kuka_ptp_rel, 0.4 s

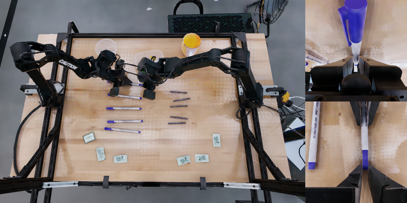R joints -10 123 79 -17 -3 -3, 88 31 12, 6 48 -87, 99 -12 0, 7. L joints 28 101 29 26 25 23, 96 106 10, -9 -76 -64, 99 -11 0, 8. Camera -309 -17 972, 31 1 -95, 1 -100 -1

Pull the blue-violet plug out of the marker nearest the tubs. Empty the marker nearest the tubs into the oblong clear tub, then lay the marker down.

R: PTP_REL {A1 -0.17, A2 -3.26, A3 -5.02, A4 1.74, A5 -0.07, A6 -0.17}
R: GRIP(0.0)
L: PTP_REL {A1 1.59, A2 -2.23, A3 -2.26, A4 -0.53, A5 1.11, A6 1.31}
L: GRIP(0.0)
